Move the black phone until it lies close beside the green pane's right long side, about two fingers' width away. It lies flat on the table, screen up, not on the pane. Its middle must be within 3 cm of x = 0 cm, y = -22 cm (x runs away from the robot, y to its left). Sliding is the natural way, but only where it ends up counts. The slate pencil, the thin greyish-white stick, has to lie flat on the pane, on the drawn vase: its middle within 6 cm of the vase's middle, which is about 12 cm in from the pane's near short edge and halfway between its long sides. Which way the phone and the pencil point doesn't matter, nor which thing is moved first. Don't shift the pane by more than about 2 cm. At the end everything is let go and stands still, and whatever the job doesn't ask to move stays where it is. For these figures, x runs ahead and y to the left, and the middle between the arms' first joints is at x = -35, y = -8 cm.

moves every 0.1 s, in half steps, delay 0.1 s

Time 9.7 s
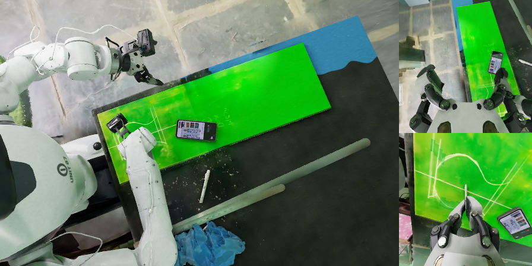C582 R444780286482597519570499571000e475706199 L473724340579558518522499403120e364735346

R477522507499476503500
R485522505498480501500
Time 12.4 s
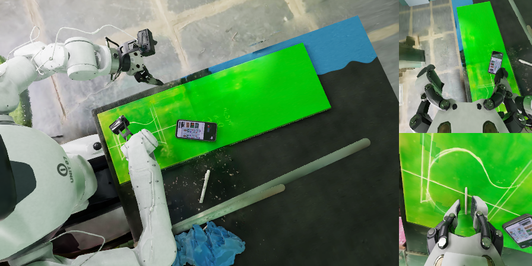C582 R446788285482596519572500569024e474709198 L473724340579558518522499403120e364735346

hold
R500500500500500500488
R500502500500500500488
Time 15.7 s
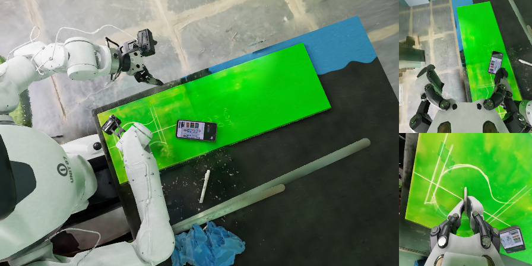C582 R441787287479597516559500580004e473708203 L473724340579558518522499403120e364735346

R496504499
R496504499
R496504499
hold
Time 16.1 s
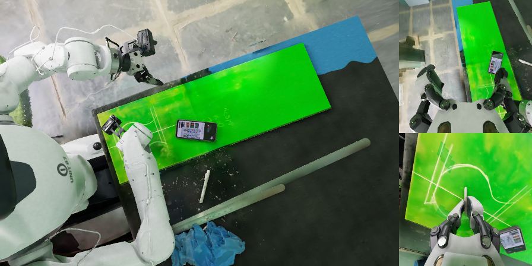C582 R440787287479597516559500580004e473708203 L473724340579558518522499403120e364735346

hold
hold
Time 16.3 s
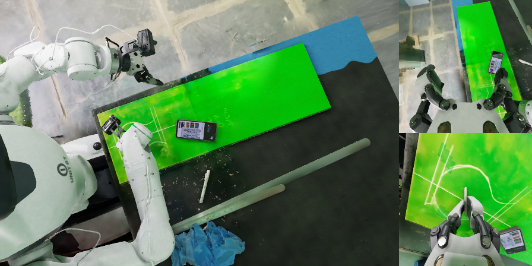C582 R440787287479596516559500581004e473709203 L473724340579558518522499403120e364735346

hold
R500500500500500500518
R500498500500500500518
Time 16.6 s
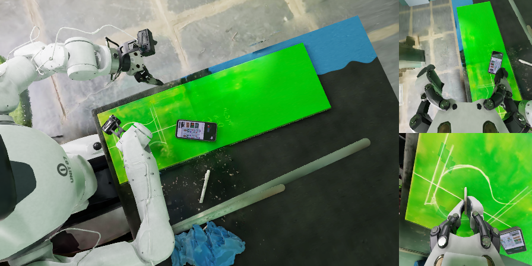C582 R440787287479596516559500581007e473709203 L473724340579558518522499403120e364735346

R500496500500500500514
R500494500
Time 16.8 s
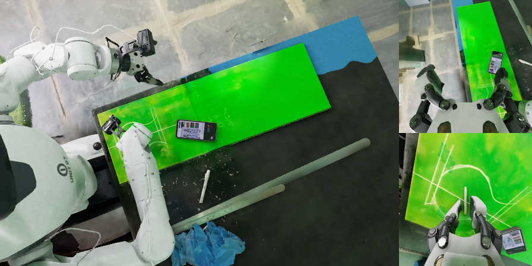C582 R440787287479596516559500581020e473709203 L473724340579558518522499403120e364735346

R503478501
R503464501
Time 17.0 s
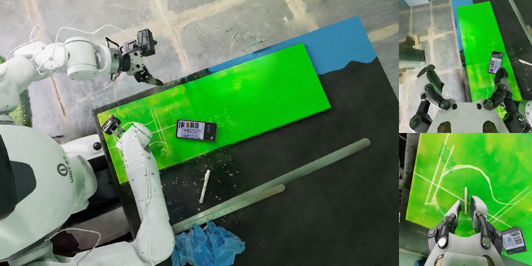C582 R440786287478597515559501581021e473708203 L473724340579558518522499403120e364735346

R518448505499492496500
R533442505498486492500
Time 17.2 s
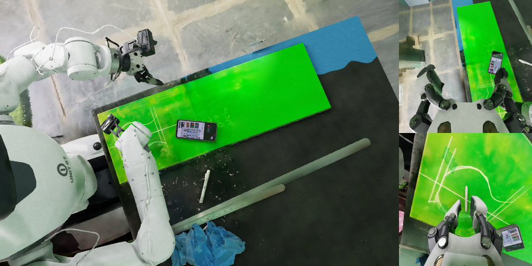C582 R440782287478597513557502582021e474705204 L473724340579558518522499403120e364735346

R556458512497486490540
R569478512498486492540
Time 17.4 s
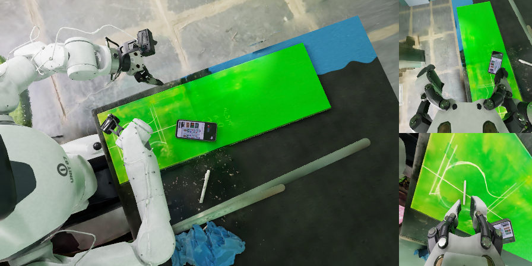C582 R445778287480597511552501585032e474702205 L473724340579558518522499403120e364735346

R577492512498488492540
R575496512498488492540
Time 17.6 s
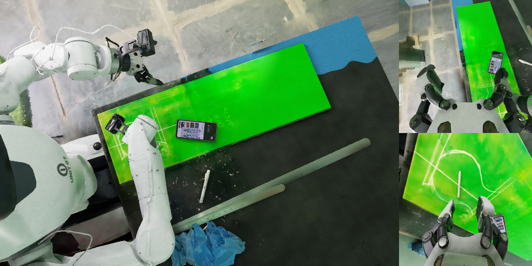C582 R452777288482598509548501588063e474700206 L473724340579558518522499403120e364735346

R571496514498486492540
R571496514498486492528e498432534
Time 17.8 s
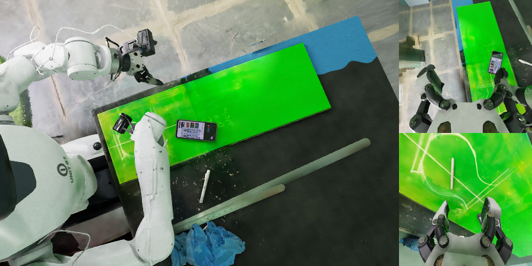C582 R459777289484598507543501590093e474698208 L473724340579558518522499403120e364735346

R571496514498488492512e489372558
R587494505496486487500
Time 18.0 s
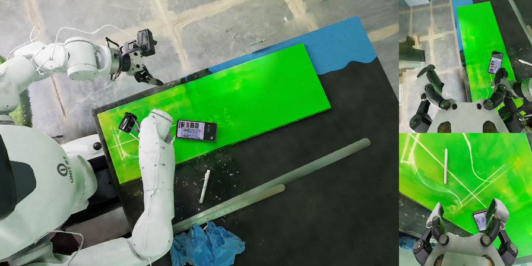C582 R463778292482598507538500592105e473689213 L473724340579558518522499403120e364735346

R597494502495484485500
R595496502493486485500e447430573
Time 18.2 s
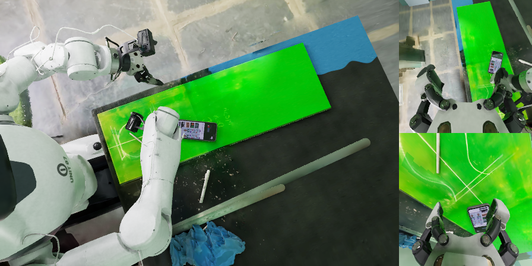C582 R471778292485599505533500594105e469678220 L473724340579558518522499403120e364735346

R589496504493486485500
R585496505496486487500
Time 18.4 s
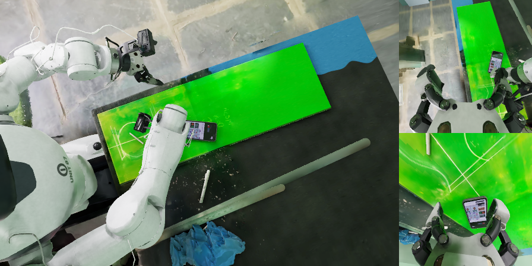C582 R479778293488599503528501596105e465674226 L473724340579558518522499403120e364735346

R581498506496486489500
R575500506497486490500
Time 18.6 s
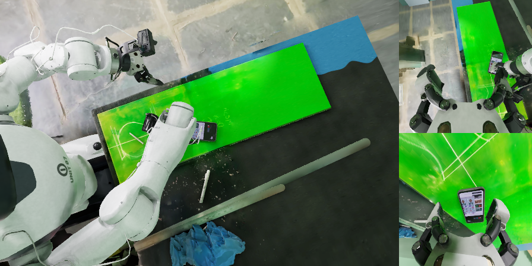C582 R487777294492600501522500597105e462675231 L473724340579558518522499403120e364735346

R545502503498492494500
R535504504500494494500
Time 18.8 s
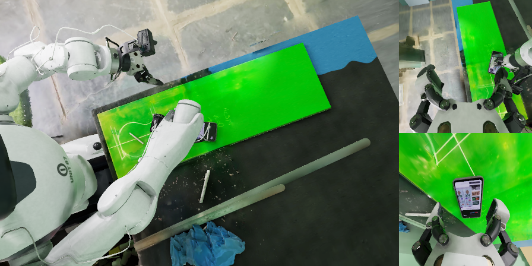C582 R493777294495600500519501598105e460678233 L473724340579558518522499403120e364735346

R533506506501492496500
R535508506499494496500
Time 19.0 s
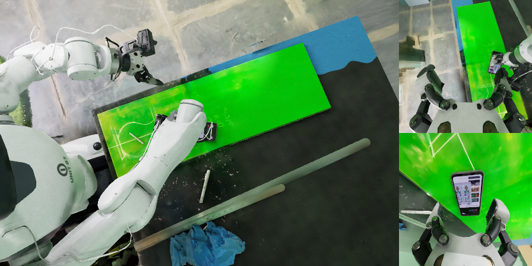C582 R496778294496600500516501599105e460681234 L473724340579558518522499403120e364735346

R528508504499496496500
R520512504501494496500
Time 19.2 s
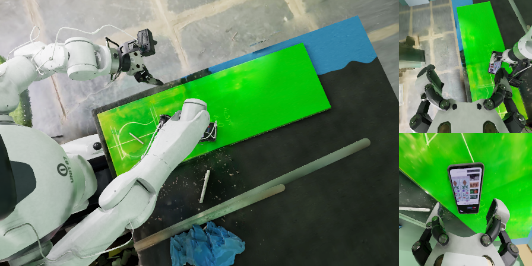C582 R499778295497600499514501599105e459684235 L473724340579558518522499403120e364735346

R513514502501492496500
R509514501499492498500
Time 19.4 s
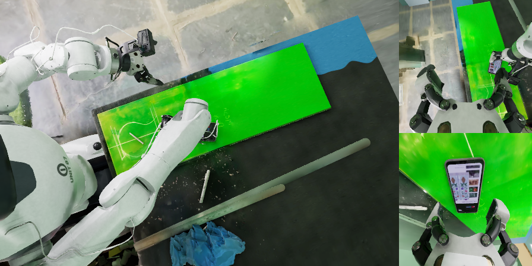C582 R500780295499600500511500599105e458686236 L473724340579558518522499403120e364735346

R507512502499492498500
R507508502
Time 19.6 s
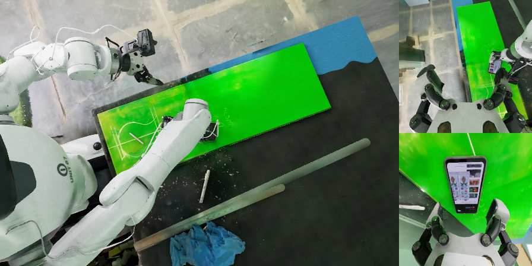C582 R501781295500600499509501600105e458688236 L473724340579558518522499403120e364735346

R502510499
R500512500
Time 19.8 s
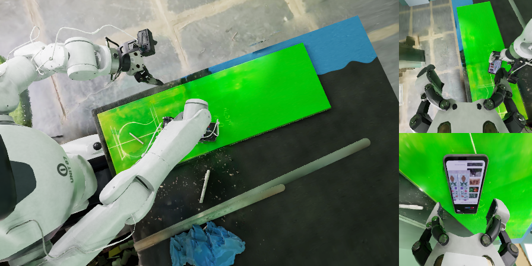C582 R501781295500600499508501600105e457689236 L473724340579558518522499403120e364735346

R500512500
R503506501
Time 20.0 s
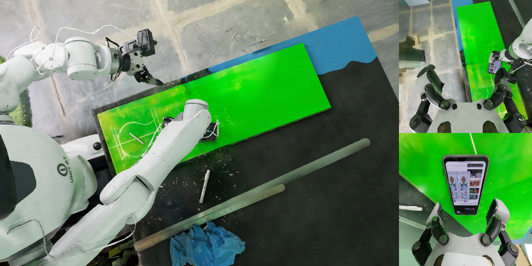C582 R501783295500600499508501600105e457690236 L473724340579558518522499403120e364735346

hold
hold
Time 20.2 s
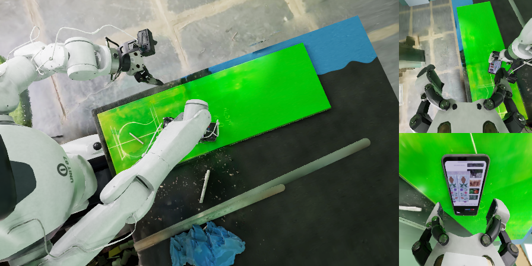C582 R501783295500600499508501600105e457691236 L473724340579558518522499403120e364735346

hold
hold
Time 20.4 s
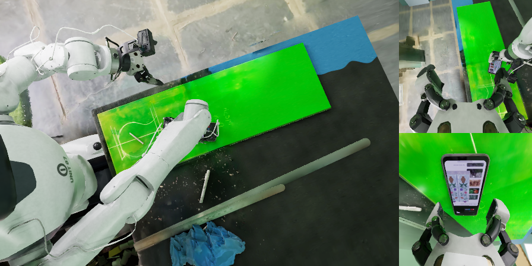C582 R501783295500600499508501600105e457691236 L473724340579558518522499403120e364735346

R497510499
R497516499
R497518499
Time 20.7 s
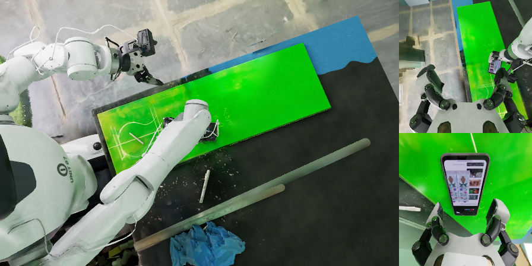C582 R501784295500600499508501600105e457692236 L473724340579558518522499403120e364735346

R499516498500502500500
R499510498
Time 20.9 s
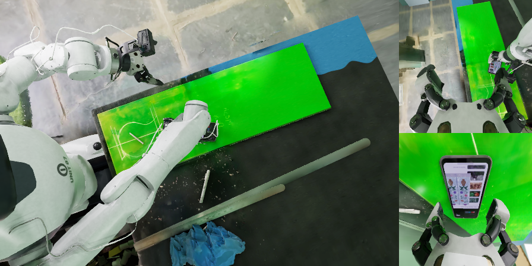C582 R501786295500600499508501600105e457693236 L473724340579558518522499403120e364735346

R500512500
R500514500
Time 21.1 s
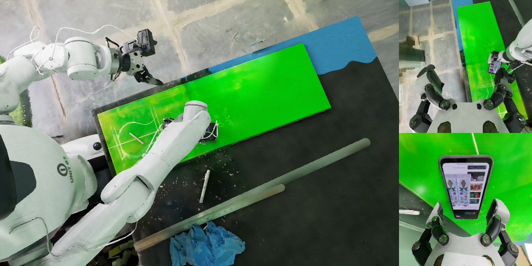C582 R501787295500600499508500600105e456694237 L473724340579558518522499403120e364735346

R497512499500500500483
R497508499500500500483
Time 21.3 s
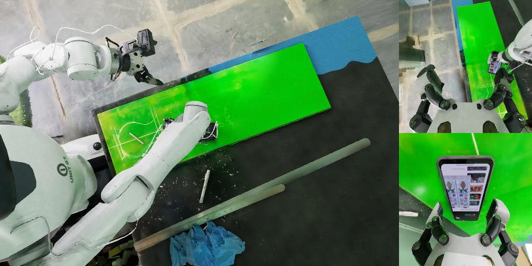C582 R501788295500600499509501600100e456695237 L473724340579558518522499403120e364735346

R500502500500500500462
R503500501500500500471
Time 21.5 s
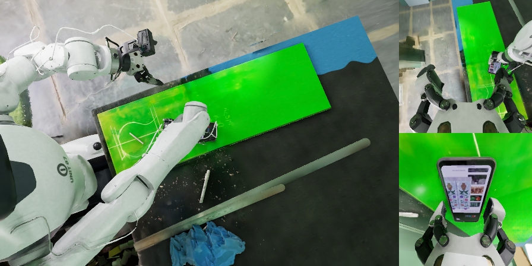C582 R501788295500600499509501600081e456696237 L473724340579558518522499403120e364735346

R501502502500500500482
R500502500500500500483
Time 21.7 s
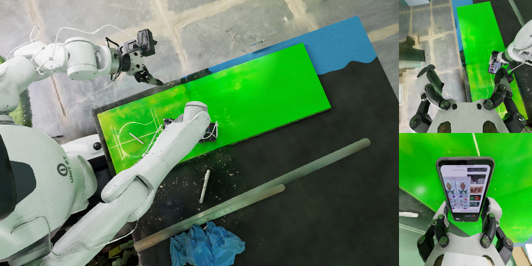C582 R501788295500600499509501600079e456696237 L473724340579558518522499403120e364735346

R500502500500500500484
R500502500500500500483
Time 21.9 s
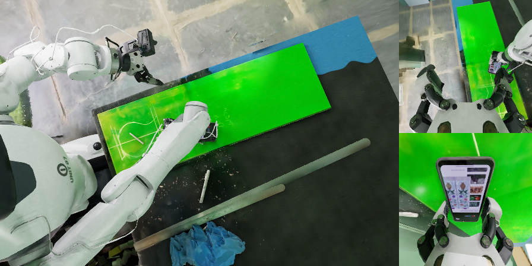C582 R501788295500600499509501600079e456696237 L473724340579558518522499403120e364735346

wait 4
R500494500
R500488500
R498478492
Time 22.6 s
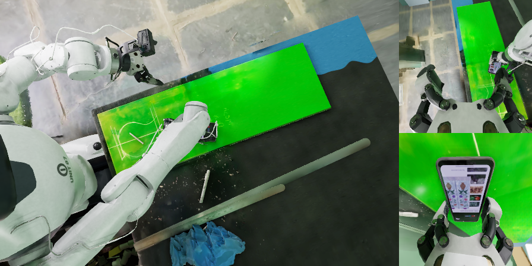C582 R500788295500600499508501600079e456694237 L473724340579558518522499403120e364735346

R500470485
R493476463501496502490
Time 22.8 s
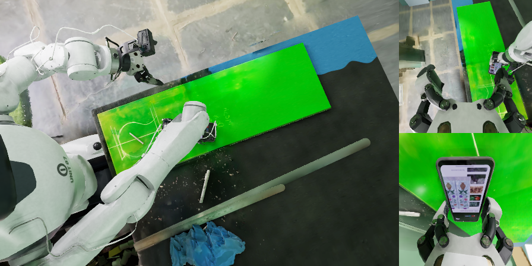C582 R500786293500600499508501600079e458689235 L473724340579558518522499403120e364735346

R483486445503490501490
R477490434500488500490
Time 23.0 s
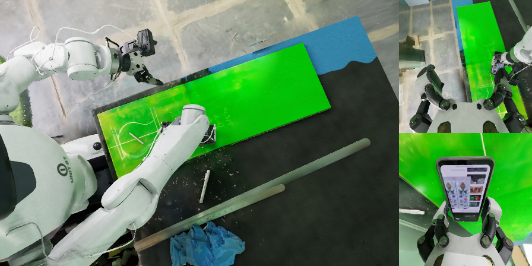C582 R498785288500600500505500600079e462681231 L473724340579558518522499403120e364735346

R476488434500488500490
R476490436500486500490
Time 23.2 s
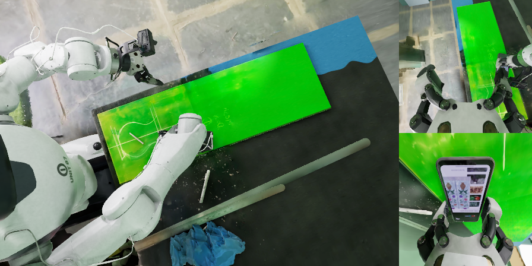C582 R496785282500600500500500600079e464674227 L473724340579558518522499403120e364735346

R477492434498486501490
R478492436500488500490
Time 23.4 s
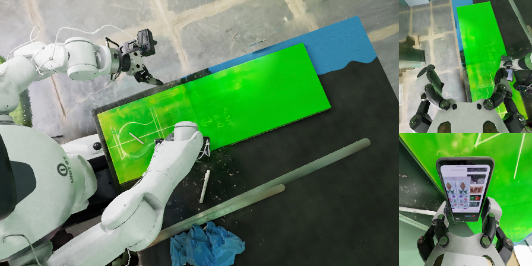C582 R493785275500600499495501600079e466669223 L473724340579558518522499403120e364735346

R479492438500488500490e516462451
R480494435500488500490e514466452
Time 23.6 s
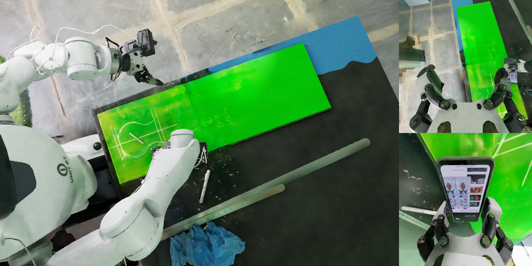C582 R491784268500600499490501600079e467665219 L473724340579558518522499403120e364735346

R477496440501488502490
R477498434500486500490
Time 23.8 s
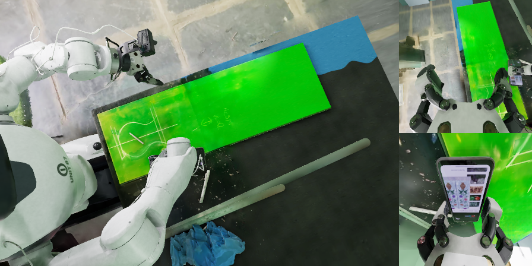C582 R487784263499600500485500599079e468661214 L473724340579558518522499403120e364735346

R481500433499486498490
R479500431500488500490
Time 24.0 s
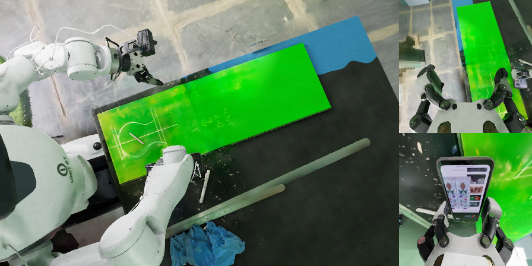C582 R485785256500600500480500598079e468659211 L473724340579558518522499403120e364735346

R481500437500490500490
R491498459498494501490
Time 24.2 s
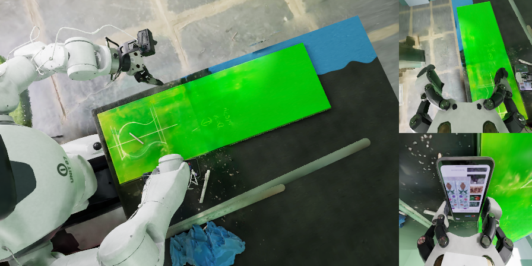C582 R483785250500600500476500597079e469656208 L473724340579558518522499403120e364735346

R492500467498494501490
R492504469500492500490
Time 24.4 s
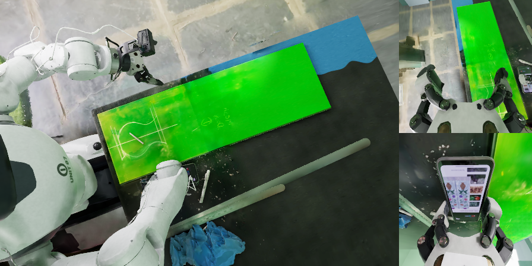C582 R482785248499600500474500597079e469655206 L473724340579558518522499403120e364735346

R491506463500494500490e507498475
R494504473499496498490e506498477
